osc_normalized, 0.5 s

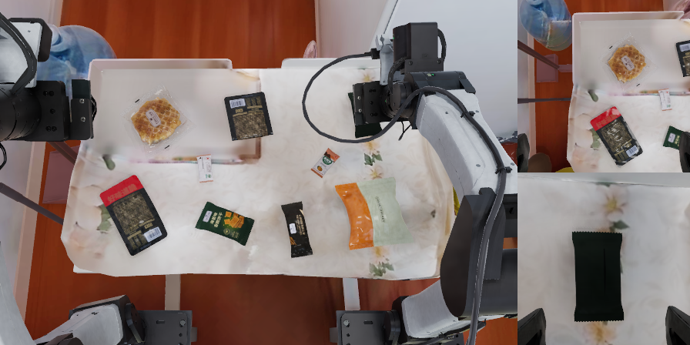R 391 -207 90, 41 5 -91, 10 -99 0, 76. L 273 270 315, 49 0 -87, -1 -100 0, 98. Camera 1 1 864, 32 1 -95, 0 -100 -1

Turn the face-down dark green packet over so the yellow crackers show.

[0.001, 0.004, -0.011, 0.000, 0.005, 0.003, -0.54, 0.000, 0.000, 0.000, 0.000, 0.000, 0.000, -1.00]
